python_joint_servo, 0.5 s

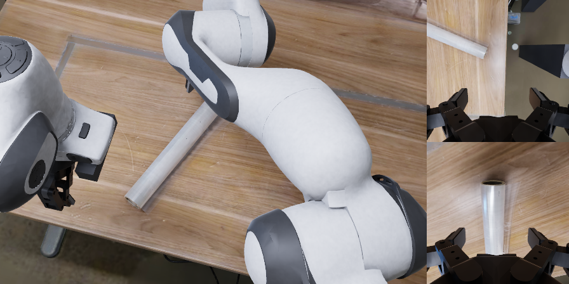R joints 19 51 11 -68 3 108 4, 620 113 105, -24 10 -97, -39 -92 0, 85. L joints 0 -40 0 -153 0 113 45, 333 255 294, -1 0 -100, -100 -2 1, 85. Camera 115 -26 1042, 40 10 -91, 24 -97 0
right.servo_j([0.340, 0.886, 0.195, -1.183, 0.051, 1.888, 0.074])
right.gripper.move(0.085)
left.servo_j([0.003, -0.690, 0.006, -2.677, 0.000, 1.978, 0.780])
left.gripper.move(0.085)

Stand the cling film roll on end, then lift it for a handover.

right.servo_j([0.354, 0.953, 0.196, -1.082, 0.042, 1.850, 0.078])
